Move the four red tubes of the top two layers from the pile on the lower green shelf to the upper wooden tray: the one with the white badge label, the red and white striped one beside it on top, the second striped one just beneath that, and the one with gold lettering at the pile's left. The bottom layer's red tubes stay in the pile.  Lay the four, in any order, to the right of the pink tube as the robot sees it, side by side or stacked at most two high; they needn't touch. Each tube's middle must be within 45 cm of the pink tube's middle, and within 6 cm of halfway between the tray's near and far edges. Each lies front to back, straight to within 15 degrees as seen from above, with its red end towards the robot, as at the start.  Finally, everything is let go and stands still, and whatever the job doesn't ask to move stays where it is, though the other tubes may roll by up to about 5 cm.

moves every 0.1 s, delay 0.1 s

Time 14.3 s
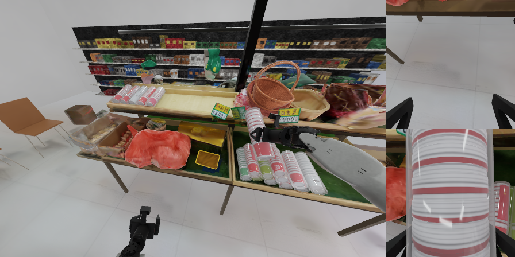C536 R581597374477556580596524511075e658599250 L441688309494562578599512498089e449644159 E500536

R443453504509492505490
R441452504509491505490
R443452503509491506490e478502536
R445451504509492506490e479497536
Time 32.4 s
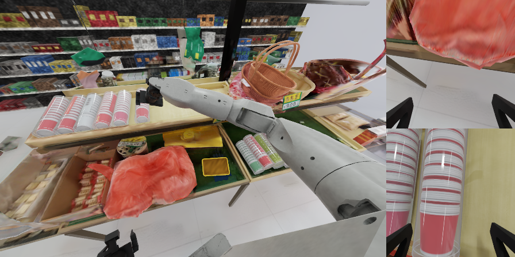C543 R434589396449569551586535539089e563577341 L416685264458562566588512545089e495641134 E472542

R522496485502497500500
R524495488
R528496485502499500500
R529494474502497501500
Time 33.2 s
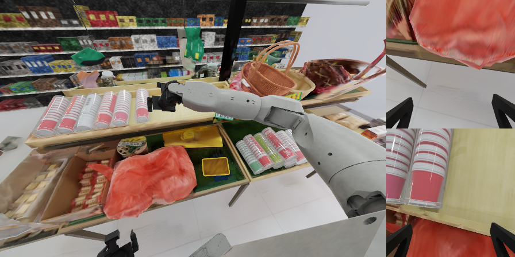C543 R454589380445567550583534544089e589572342 L416685264458562566588512545089e495641134 E472542

R526499490
R527502493
R530506490e530494494
R533509481501500499500e535494492
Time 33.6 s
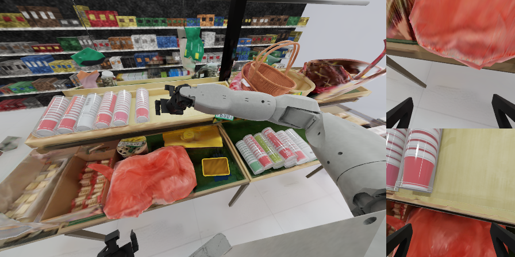C543 R464589375445566551583534545089e601570340 L416685264458562566588512545089e495641134 E472542

R526508489
R526506493
R529508491
R534511484
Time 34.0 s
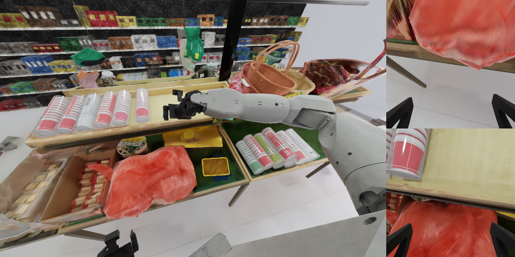C543 R473592371446567552583533544089e610569338 L416685264458562566588512545089e495641134 E472542

R528511491500502499500
R528512494
R529513491e528494487
R533516485e533493484
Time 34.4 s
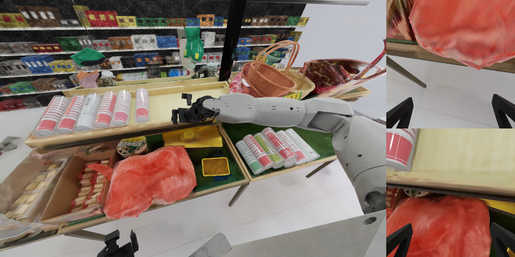C543 R483596367447566552584533544089e620569333 L416685264458562566588512545089e495641134 E472542

R528511494500502498500
R526505497
R527509493
R533515488
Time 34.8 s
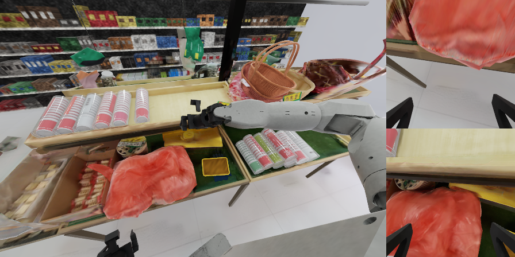C543 R494600364448567553584532543089e630567328 L416685264458562566588512545089e495641134 E472542

R530515495500502498500
R529515496500502498500
R529513494
R533515491500500499500
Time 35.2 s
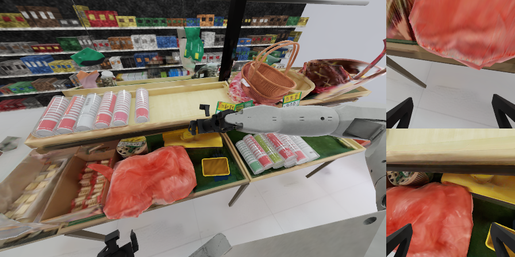C543 R504605361449567553585531543089e640566321 L416685264458562566588512545089e495641134 E472542

R530514497500502498500
R528513497
R530513496500501499500
R535516495
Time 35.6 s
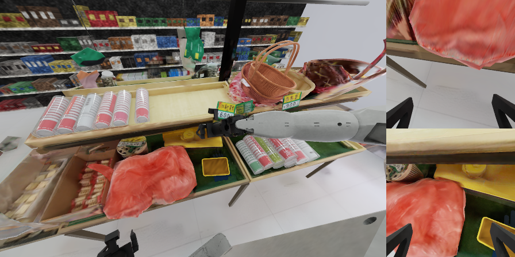C543 R516610359449567554585531543089e650564312 L416685264458562566588512545089e495641134 E472542

R530513499
R528513499
R530514498500501499500
R535517496500501498500
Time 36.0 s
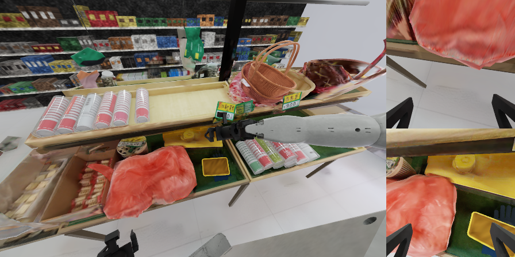C543 R526615360450567555586530541089e657562305 L416685264458562566588512545089e495641134 E472542

R529515499500502497500
R527514499
R528516498500501499500
R535519498
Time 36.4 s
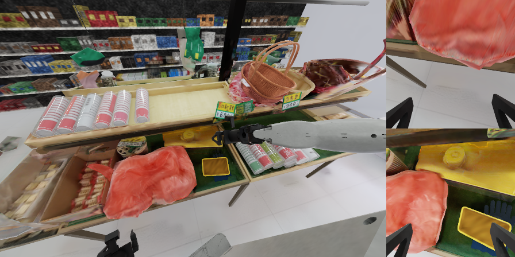C543 R536620359452568555587528541089e663559297 L416685264458562566588512545089e495641134 E472542

R529515500500503498500
R526513500
R529516501500501498500
R535520500500501498500
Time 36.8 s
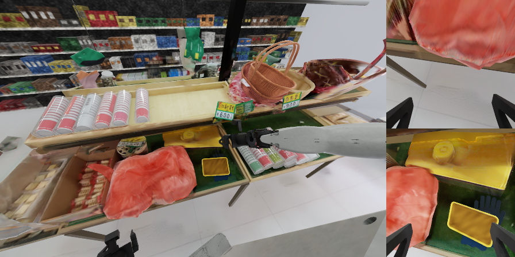C543 R547626359453568556587528540089e669556289 L416685264458562566588512545089e495641134 E472542

R531515502500503497500
R528513502500502498500
R529514503500501498500
R534517502500501498500
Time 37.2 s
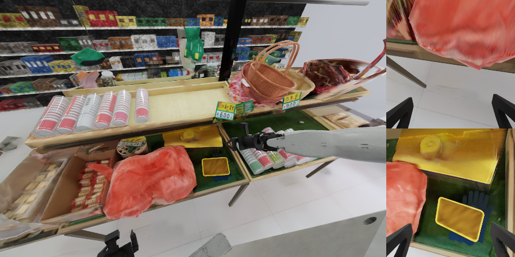C543 R557631360456570557589525539089e672553283 L416685264458562566588512545089e495641134 E472542

R530515502500503498500e505486490
R529511503500503498500e504485491
R532513503
R539520500499501497500
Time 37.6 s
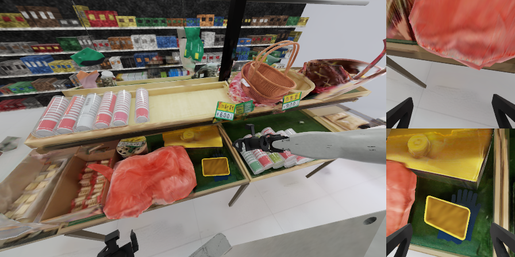C543 R568636361457569558590524538089e674549278 L416685264458562566588512545089e495641134 E472542

R534515502499503496500
R530508506500502497500
R530505507501501499500
R537508507500502498500
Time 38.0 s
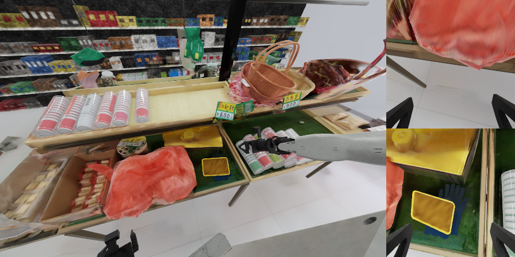C543 R580640363460571558591522536089e675545274 L416685264458562566588512545089e495641134 E472542

R532507505500503497500e501486494
R531506506500502497500e500486496
R532508505500501498500
R539510505499502497500
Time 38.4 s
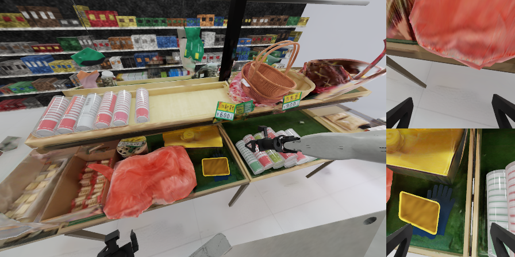C543 R590642366464572560592519534089e676542272 L417685264458562566588512545089e495641134 E472542

R531507504499502497500
R530504506500502497500
R531505507500502498500
R537506508499502497500
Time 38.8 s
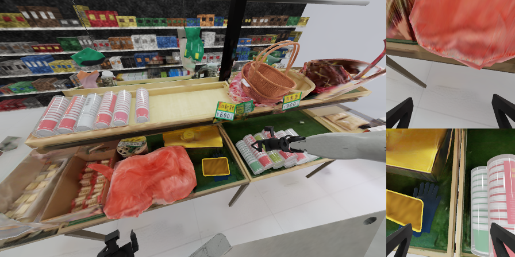C543 R604645369467573560594516531089e676539269 L417685264458562566588512545089e495641134 E472542

R529505505499502497500
R530504505500502497500
R532505505500502497500
R539507507499502497500e499490501
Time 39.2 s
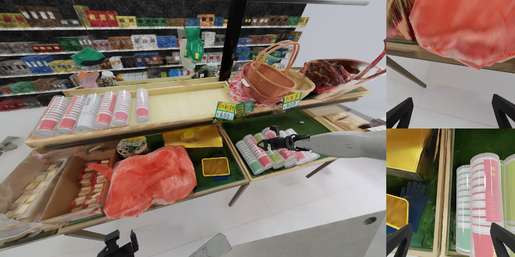C543 R615647371471574560595514529089e676537268 L417685264458562566588512545089e495641134 E472542

R530504506499502497500e498491502
R530505504499502497500
R532505505499502497500
R538504508499502497500
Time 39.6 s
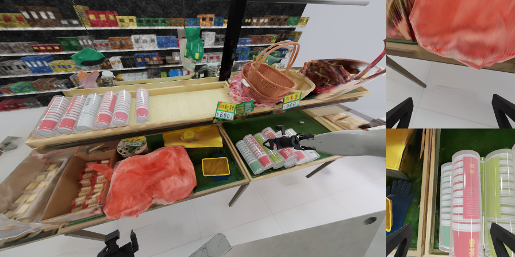C543 R625648374475575561596511527089e676535268 L417685264458562566588512545089e495641134 E472542

R530503505499502497500
R529503504499502497500
R531504505499502497500
R539504508499503496500
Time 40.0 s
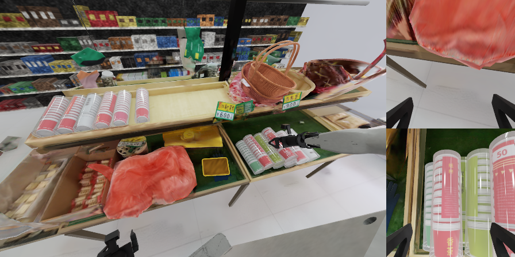C543 R638649377479577561597508524089e676535268 L417685264458562566588512545089e495641134 E472542

R529504505499502497500
R526503504499501497500
R526503504498501498500
R530503506498502497500
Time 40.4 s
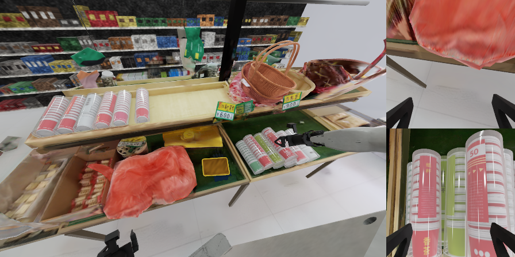C543 R649649380483578561598504521089e676534268 L417685264458562566588512545089e495641134 E472542

R527502505499502497500
R514502502
R510502501
R509503501499501499500
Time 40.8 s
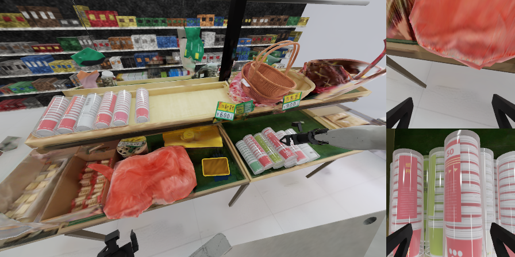C543 R658649382487579560598502519089e676535268 L417685264458562566588512545089e495641134 E472542

R512503501
R510502501e498497504
R508502500e498497504
R508503499499500498500
